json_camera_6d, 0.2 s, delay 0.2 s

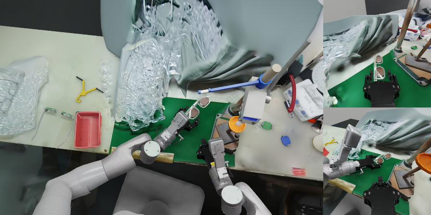R 161 132 920, -19 -60 78, 97 -24 6, 0. L 123 31 1011, 65 -53 55, 71 67 -21, 58. Camera 1003, 0 -29 -96
{"right": {"position": [0.161, 0.132, 0.920], "rotation": [-0.153, -0.766, -0.625, 0.970, -0.238, 0.055], "gripper": 0.000}, "left": {"position": [0.123, 0.031, 1.011], "rotation": [0.257, -0.523, -0.812, 0.713, 0.670, -0.206], "gripper": 0.058}}

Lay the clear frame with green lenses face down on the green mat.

{"right": {"position": [0.161, 0.132, 0.920], "rotation": [-0.153, -0.766, -0.625, 0.969, -0.239, 0.056], "gripper": 0.000}, "left": {"position": [0.102, 0.046, 0.975], "rotation": [0.287, -0.530, -0.798, 0.696, 0.688, -0.207], "gripper": 0.032}}
